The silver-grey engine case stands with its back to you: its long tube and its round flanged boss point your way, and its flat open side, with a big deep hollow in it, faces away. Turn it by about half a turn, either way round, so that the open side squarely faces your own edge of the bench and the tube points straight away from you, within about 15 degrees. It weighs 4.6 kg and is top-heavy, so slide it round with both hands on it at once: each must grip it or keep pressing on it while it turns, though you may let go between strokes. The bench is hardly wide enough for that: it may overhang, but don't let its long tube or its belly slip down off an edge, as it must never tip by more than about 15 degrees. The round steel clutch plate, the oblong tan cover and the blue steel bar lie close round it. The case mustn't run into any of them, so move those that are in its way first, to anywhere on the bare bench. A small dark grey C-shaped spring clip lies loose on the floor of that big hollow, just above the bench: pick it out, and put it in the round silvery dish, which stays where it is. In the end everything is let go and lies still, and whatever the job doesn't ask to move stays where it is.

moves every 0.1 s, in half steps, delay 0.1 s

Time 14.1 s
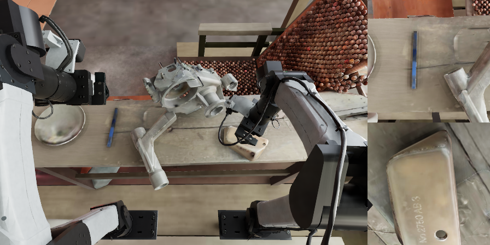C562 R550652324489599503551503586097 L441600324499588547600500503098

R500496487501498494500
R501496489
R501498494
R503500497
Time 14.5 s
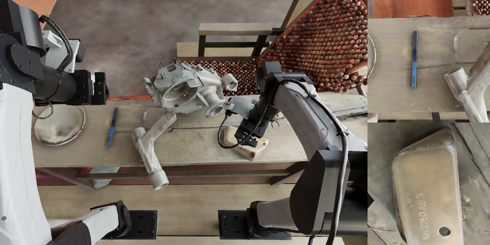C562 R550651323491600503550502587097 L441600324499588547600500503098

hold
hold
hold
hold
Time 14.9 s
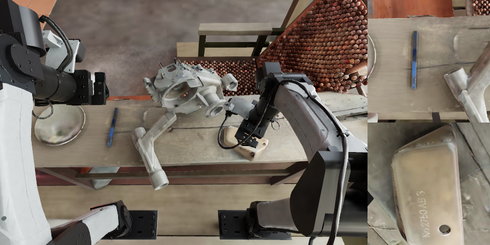C562 R550651322492600503550501587097 L441600324499588547600500503098

R500510500
R499522498
R499544498500498500500
R498556504
R497546513506496501500
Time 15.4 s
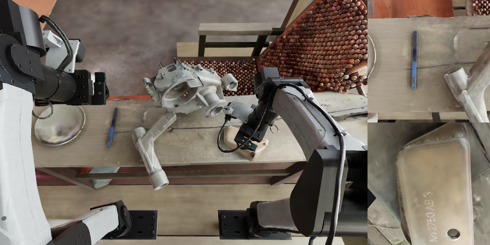C562 R550655320492600500550504587097 L441600324499588547600500503098

R497544518507498499500
R499542521507498499500
R498544517
R500540516
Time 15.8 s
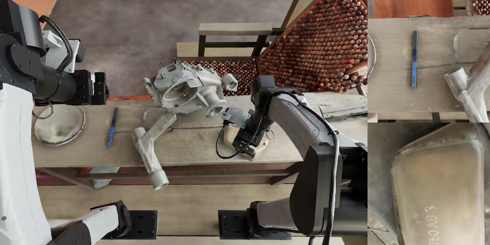C562 R550662320492600502550502587097 L441600324499588547600500503098

R500534516
R500530516
R500528513
R499526511
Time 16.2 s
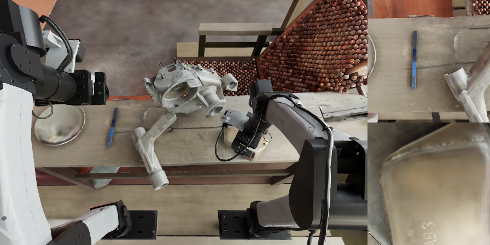C562 R550666320492600503550502587097 L441600324499588547600500503098

R499526511
R499526508
R499522508500498500495
R499516508500498500495
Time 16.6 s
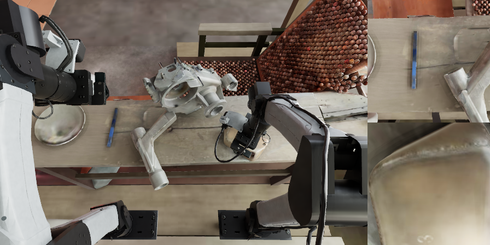C562 R550668321492600503550501587097 L441600324499588547600500503098

R499512508500498500489
R499510508500498500489
R499510506498498501489
R499510506498498501489
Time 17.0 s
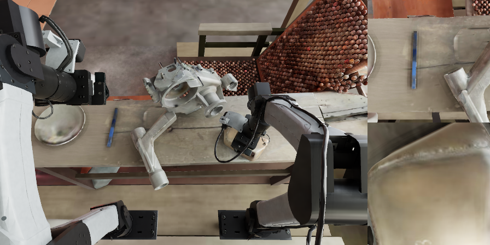C562 R550669321492600504550501587082 L441600324499588547600500503098

R498508504498498501489
R498504501498498501489
R498504501498498501495
R498504501498498501495
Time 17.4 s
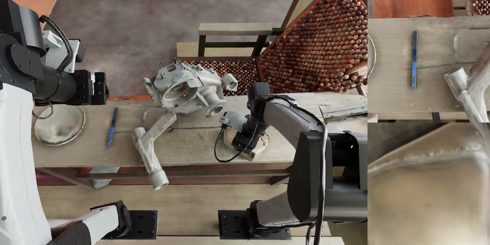C562 R550670322492600504549501587076 L441600324499588547600500503098

R498504501498500501495
R497504500498500501505
R497504500
R497504500
R497504500
R497504500
R497504500
R497504500
R497504500
R497504500
R497504500
R497504500
R497504500
R497494500
R497484500
R517472502
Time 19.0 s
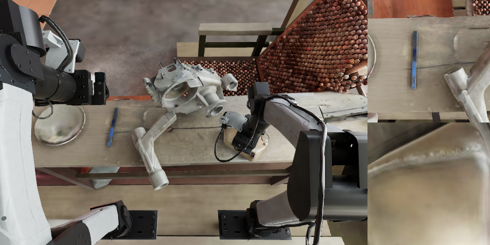C562 R550670322492600503549501587077 L441600324499588547600500503098

R535462505
R563464511
R581470517
R588480516
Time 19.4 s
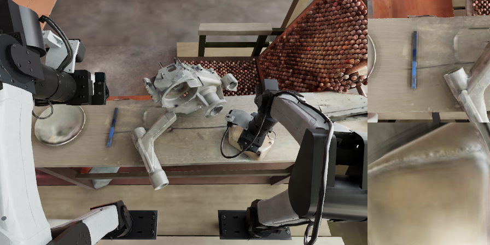C562 R556667322493600502549502587077 L441600324499588547600500503098

R557484510
R557482513504494502500
R564480515506494501500
R583480520506496501500
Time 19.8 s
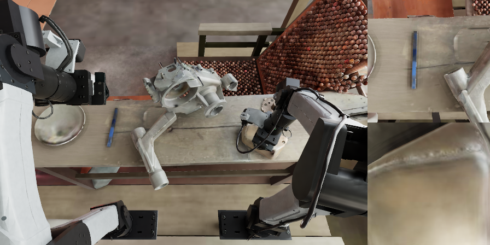C562 R567667323492600500549504587077 L441600324499588547600500503098

R564480515506498501500
R563480514506496501500
R561480512504496502500
R568482514
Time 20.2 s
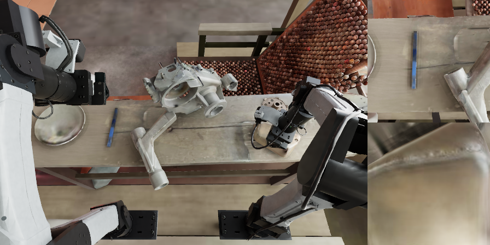C562 R580667325492600501549503587077 L441600324499588547600500503098

R567482513
R538482508
R525486505
R524490504
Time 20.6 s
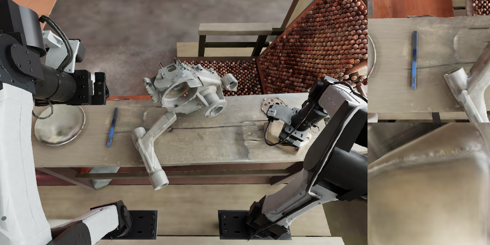C562 R588667327492600502549503587077 L441600324499588547600500503098

R528492506
R529490507
R519490508
R512494508506500498500
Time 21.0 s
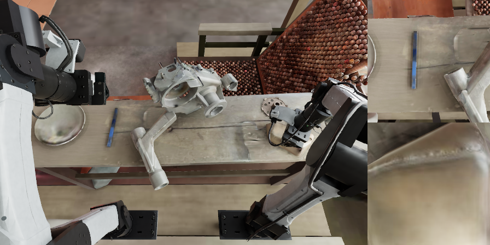C562 R591669327491600500548504588077 L441600324499588547600500503098

R508500507
R508502507
R507504505
R505508503
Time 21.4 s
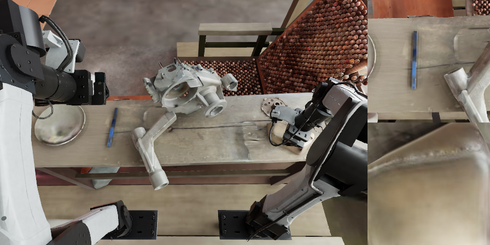C562 R591669328491600501547503588077 L441600324499588547600500503098

R506506501
R506506501
R504506499503504500522
R504506499501504502522
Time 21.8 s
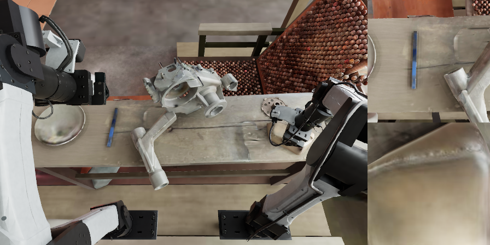C562 R591669328492600502547502588080 L441600324499588547600500503098

R503506497501504502514
hold
R500496497
R499496498
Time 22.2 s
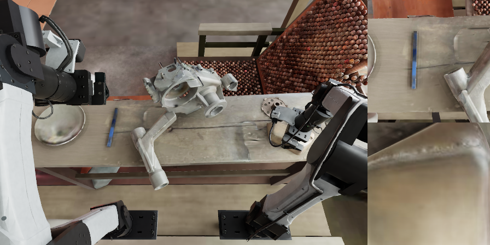C562 R592671328492600502548502588097 L441600324499588547600500503098

R497494500
R497494500
R499494498
R499496498
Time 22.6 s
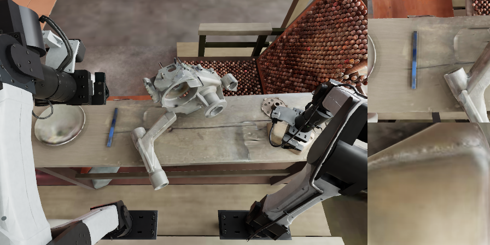C562 R592671328491600503548502588097 L441600324499588547600500503098

R499496498
R499496498
R499496498
R499496498
R500496500
R500496500
R500496500
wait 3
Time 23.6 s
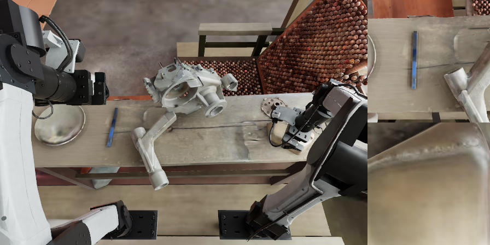C562 R592670328491600503548502588097 L441600324499588547600500503098

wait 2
R500482500 L505502503503504500500
R500462500 L509504505504508499500
R493434498500502500500 L516506510507516499500
R488412502503504497500 L523502515513522500500
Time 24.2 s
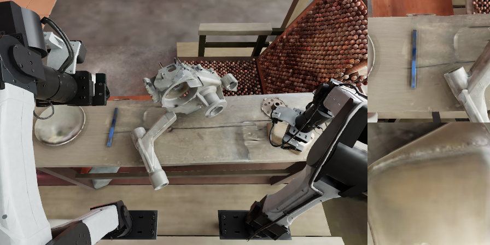C562 R591668327490600502548503587097 L441601324499589546600500502098

R486416501503506497500 L523496515516522500500
R460436489501512502500 L527494517517524499500
R435460480500518503500 L528492521519526498500
R416472475498522504500 L530496522519528498500
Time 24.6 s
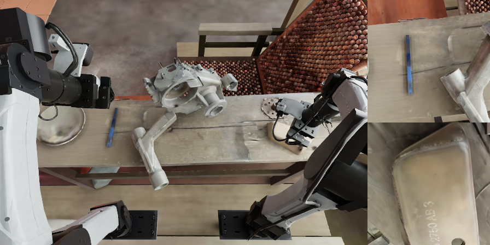C562 R589656326492600505553500585097 L444603325504587549600499493098

R409478471498526504500 L532496523522528498500
R413480472498530504500 L533494522522530498500
R415482471500534503500 L534492524522530498500
R442488483500526503500 L526488520519524498500
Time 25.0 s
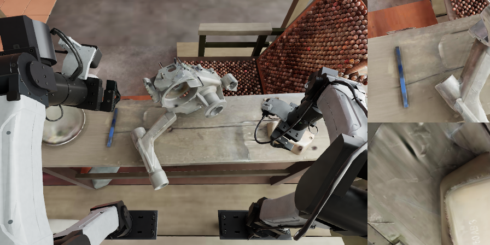C562 R575652321492600506561500579097 L447605327511584553598499482098

R442488483500526503500 L528490519519524498500
R438488483500528503500 L528492519519524498500
R421486476500530503500 L534494519520528499500
R442488483501524502500 L527490517517522499500
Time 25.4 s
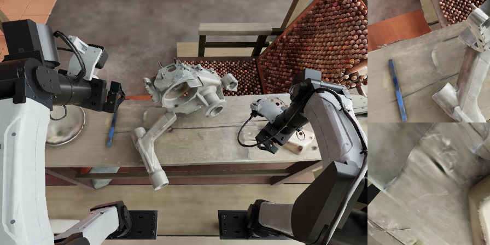C562 R562648316491599507570501571097 L450606330518581556596499471098

R446488482501528502500 L528490519519524498500
R441490481498530501500 L528490519519524498500
R424488476498530501500 L532494518520528496500
R446490484500524500500 L527490514517522499500
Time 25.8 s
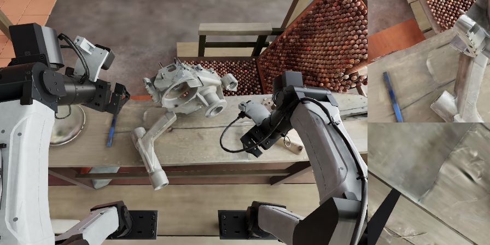C562 R553646313491599509577501564097 L453607332523579557593500463098

R451494483498528501500 L528488516519524498500
R445496483498528501500 L531486516520526496500
R428494478497528503500 L535492518520528496500
R421496476497526505495 L536492519520530496500
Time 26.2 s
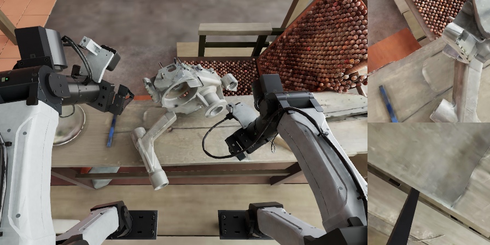C562 R542644309489599509582504557097 L456608333529576559589501454098

R423500478495528507495 L536492519522532498500
R421504479495526509489 L536492519523532497500
R417510480493524513489 L536496519520532496500
R414512482491522518489 L538496521520532496500
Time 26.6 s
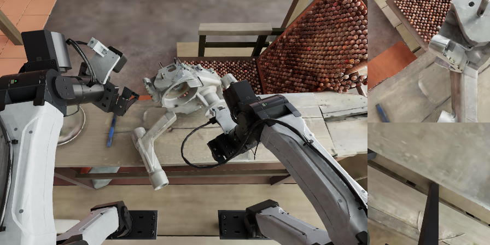C562 R530644303486599506586509550087 L459609335537571560583504444098

R409514486491520520494 L539496523520532496500
R432510499495514517500 L529498517515524496500
R428516499494512518500 L529500517515524496500
R421518497494512521500 L531498516516526495500
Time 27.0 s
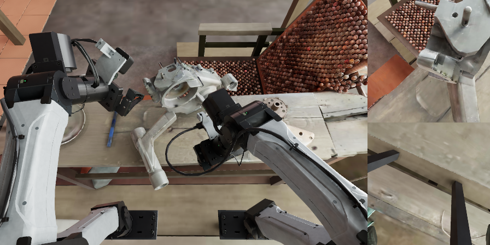C562 R519645298479598501589518543079 L463610338544567559576508435098

R404522490490508523500 L535500518517530496500
R423516498495508519500 L530500515515524496500
R422514499495508519500 L530498515515524496500
R413516498495510522500 L530498515515526496500
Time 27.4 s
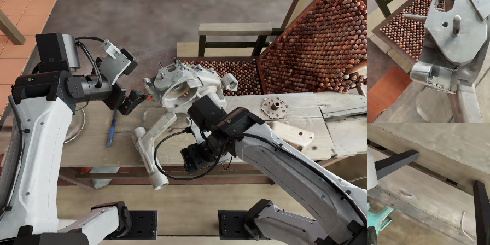C562 R509648294471596496588528539079 L466611339550564558569511429098

R400520491493508523500 L533500515515528496500
R421516497495506519500 L527500511512524496500
R424512502498508520500 L528498509512522496500
R428508504498508520500 L525498508512520496500
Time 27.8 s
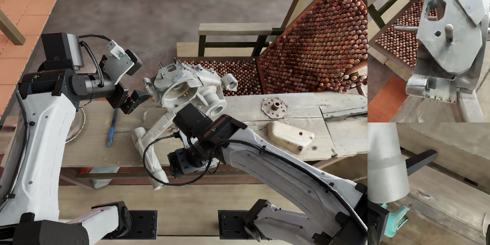C562 R499650291464593492587536534079 L468612341555562556563514423098

R428512499498504520500 L525500508511518494500
R434512502498504517500 L523500507509516495500
R441510504500504516500 L521500506508516494500
R448506506501502514500 L519498505506514495500
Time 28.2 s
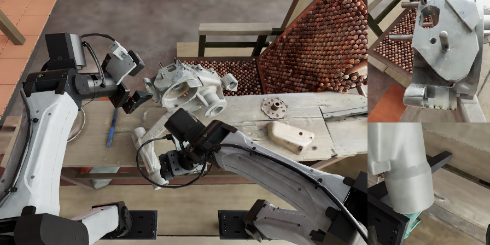C562 R491652289458590490585543530079 L470612342559559555558516420098

R459504507503502510500 L515498503506512495500
R464506509502500509500 L515496503506510495500
R465508508502500509500 L515496503506510495500
R463508505502500509500 L517498502505512496500
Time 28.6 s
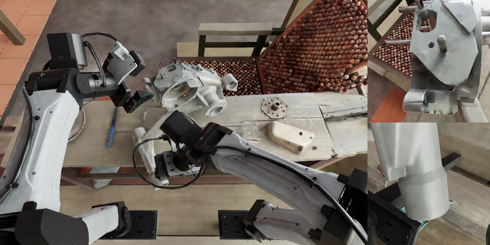C562 R488652288455588490584546528079 L471612343560558554556518419098

R461508503503498510500 L517500502505512496500
R461506503502498509500 L517500502503512495500
R468506508503500507500 L514498501503510495500
R473506509503500507500 L514496501503508495500
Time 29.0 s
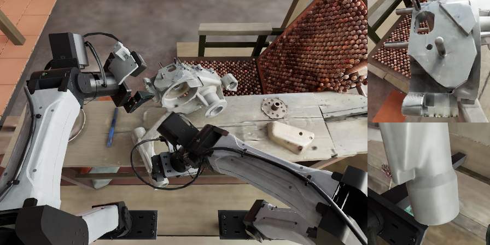C562 R485653287453587489583548527079 L472613343562558553554518418098

R476504509505498506500 L513496500503508495500
R479504509505498506500 L513494500503506495500
R479502509505498503500 L510496500502506496500
R481504508505498503500 L507500499
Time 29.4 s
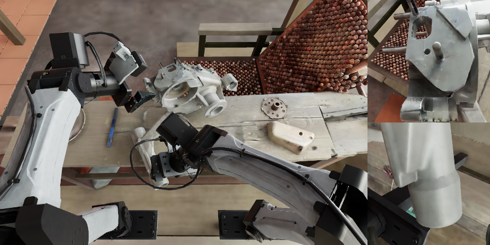C562 R485653288452587489583549527079 L473612343563556553552519417098

R483502508505498503500 L503502500
R488500510505498503500
R493498508
R497500505
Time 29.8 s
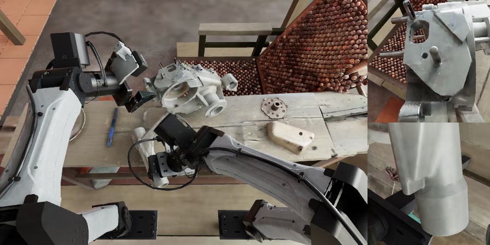C562 R482653288450586490582550528079 L473612343565556552551518416098

hold
hold
hold
R499504498500498497500 L504506502
R498512494499498496500 L508512504496498501500
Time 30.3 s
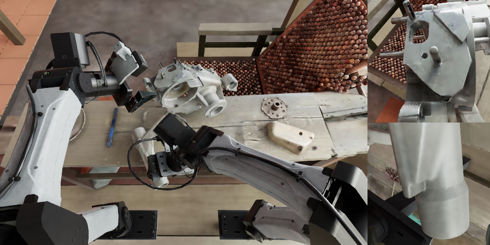C562 R482653288450586490582550529079 L473612343565556552551518416098

R495524491497498493500 L520524509488496502500
R493532488496498488500 L527536514483494504500
R493538488494500487500 L526542520479492506500
R490540488493502485500 L520542522479490506500
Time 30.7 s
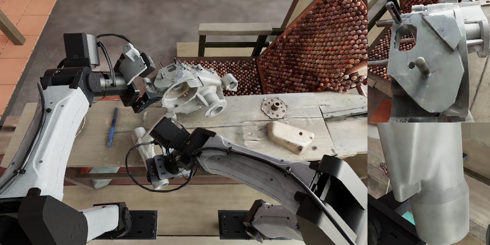C562 R481658286455588487583547530079 L478616344566558547549514414098

R488536494494504487500 L515536524482488507500
R487530497494504487500 L510526525487488506500
R487516503498504491500 L503510523492490506500
R487510503498504494500 L500504523495490507500
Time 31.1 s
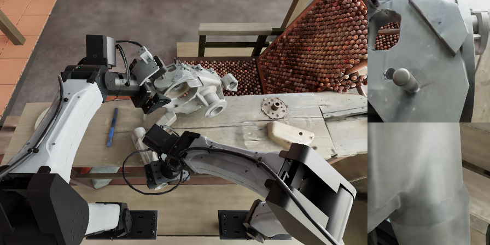C562 R480665284463591483586541529079 L483623345565564541549505413098

R491510502498504494500 L500498523498492507500
R493512501497504493500 L502498522497492505500
R494508499498504494500 L501496520498494504500
R494508502498504494500 L497498518499492506500
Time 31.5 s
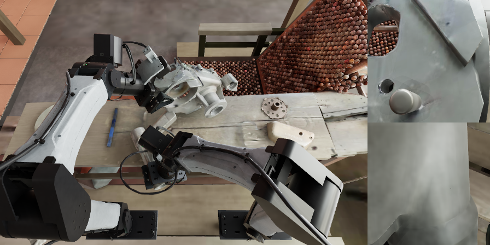C562 R479667284465592481588539529079 L485626347564566539550503413098

R496508501499504496500 L498498517501494504500
R496508501499504496500 L497496515501494504500
R498504501 L494496515501494504500
L493492513503494503500
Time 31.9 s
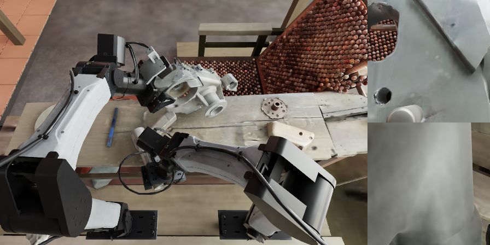C562 R479669284467593482588537528079 L485627348563567538550502413098

R498498501 L493486513503494503500
R498496501 L493482513503494503500
R498496501499504498460 L493484513503494503460
R498496501497504497460 L493486511503494503460
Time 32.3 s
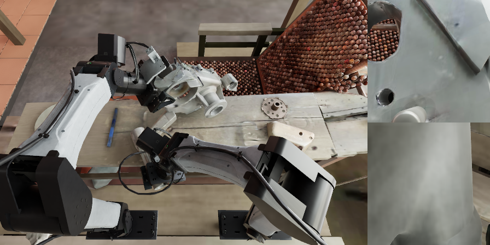C562 R479669284467593482589537528069 L485627348563567538550502413089

R500496500496504498460 L492490509501494504460
R496494498497504500460 L494490505500494503460
R496494498496504501460 L495490504500494503460
R497494500497504500460 L495490504500494503460
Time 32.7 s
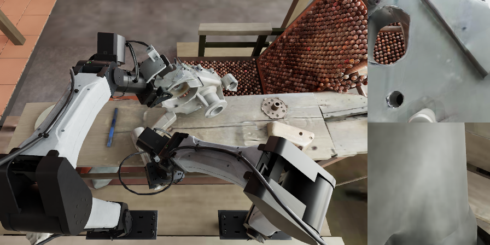C562 R479669284468593483589536529055 L485626349563567539550504414070

R496494498 L495490504
R497494500 L495490504
R497494500497504500490 L495490504
R497496500496506501490 L495490504
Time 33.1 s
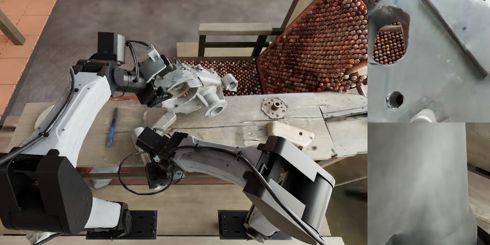C562 R479669284469593482589536530055 L485626349563568539550503413070

R497494500496506501490 L495490504
R497494500496506501490 L495490504
R497496500496506501490 L497490505
R496496498498506501490 L495490504
R496496501 L495490504
R497496500 L497490505
R497496500 L497490505
R497496500 L497490505
R497496500 L495490504
R498496491497504500490 L496492495
R502496483497502500490 L496494488502494499490
R505496475497500500490 L496492480502492499490
R511494466 L497488471502490499490
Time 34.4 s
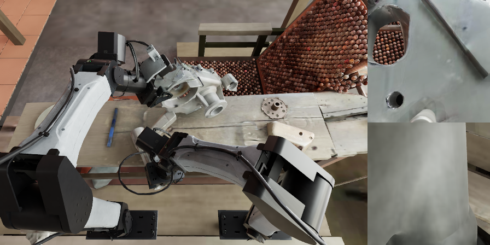C562 R479669284469593482589535530055 L485627349562568538550503413070

R517494458496496501490 L497488464500486500490
R523494453496494501490 L497488458500484500490
R531494449494492502490 L499488457502482499490
R537492447494490502490 L500488456502480499490
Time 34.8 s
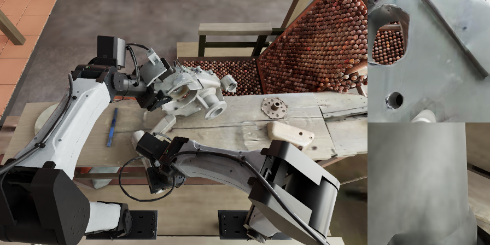C562 R481669281471594483588534533055 L485626345560569540553504415070

R541492446494488505490 L503488453500478497490
R541490446494488505490 L503486453502478496490
R544490446494486505490 L505486455502478496490
R542488448493488503490 L505486455505478496490
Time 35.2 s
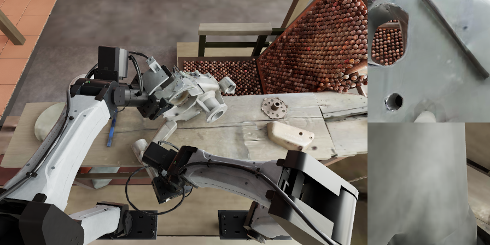C562 R487669274472594481585533540055 L485627339556570544559503419070

R543490452493488503490 L504486458505478496490
R543492455493488503490 L504484461506478495490
R529492466494492505490 L503484475506482495490
R526492469494494505490 L504484479507484497490
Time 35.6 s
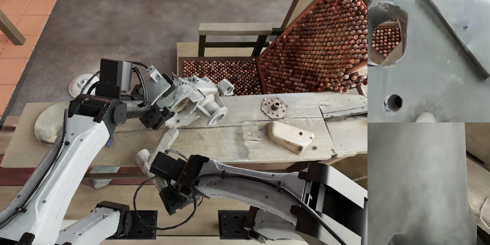C562 R494669267475594477581533548055 L486627331551571548567502426070

R521492472494494505490 L504484479509486495490
R521492472494496505490 L503484482509486495490
R521492475494496505490 L502484483509486495490
R516492479494498505490 L503484487510488497490
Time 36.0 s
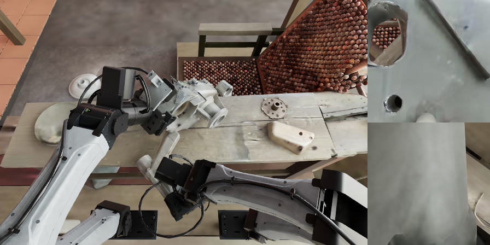C562 R497669264476594476579533552055 L487627328549572550570502428070

R513494481494498505490 L502482490510488497490
R509494485494500505490 L501484494510490497490
R504494489494502505490 L500484497510492497490
R500494497494504505490 L499484506512494496490
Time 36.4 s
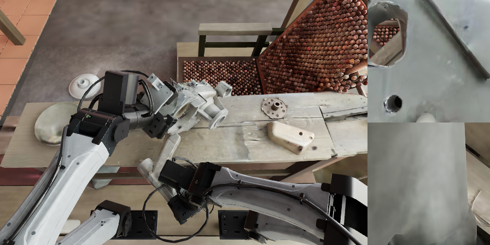C562 R500668263477594475578533554055 L487627326547572551572502430070

R495494504494504505490 L499484514512496496490
R495494507494506505490 L498484517512496496490
R495494507494506505490 L500482516512496496490
R495494507495506507490 L500482516512496496490
R495494507495504507490 L500482516512496496490
R495494507495506507490 L500482516512496496490
R495494507494506505490 L500482516512496496490
R495494507494506505490 L500482516512496496490
R495494507495506507490 L500482516512496496490
R495494507495506507490 L500482516512496496490
R495494507494506505490 L500482516512496496490
R495494507495504507490 L500482516512496496490
R495494507494506505490 L500482516512496496490
R494494505495506507490 L500482516512496496490
R495494507494506505490 L500482516512496496490
R491486505493502511490 L493484513511492501490
R487478503493498513490 L488488510511488504490
R483470504493494516490 L480482511512486508490
R478462505494492521490 L476478512512484511490
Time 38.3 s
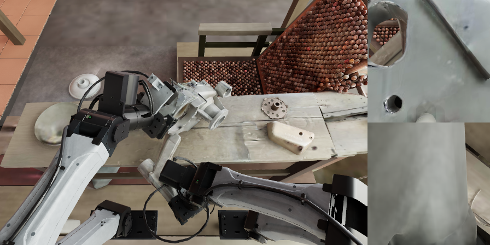C562 R501668262478594475577533554055 L487627326547572551573501431070

R478462505494488521490 L471476508513480513490
R475464505493486523490 L464476506513478516490
R477466503495482525490 L457474501513474516490
R477468503495478525490 L451474496514470517490
